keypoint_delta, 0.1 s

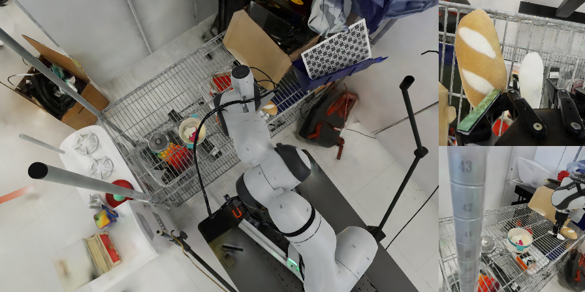R 141 1295 481, 18 98 -8, -67 7 -74, 48. Camera 1271, 0 97 23, 100 0 0

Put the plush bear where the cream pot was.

R501499500499500497505500503
